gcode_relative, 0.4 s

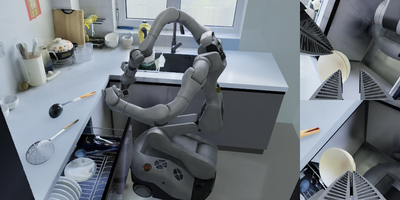R 378 52 62, 38 -13 -92, -66 -73 -17, 2. L 381 145 40, 21 -70 -68, -49 53 -69, 41. Base. Camera -248 1573 1109, 22 -79 -56, -96 -27 0

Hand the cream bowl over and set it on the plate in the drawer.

T1 G91 G1 X0.0 Y0.0 Z0.0 A0.0 B0.0 C0.0 S0.0
T2 G91 G1 X9.7 Y-25.2 Z-16.2 A-0.1 B0.5 C-2.6 S42.3
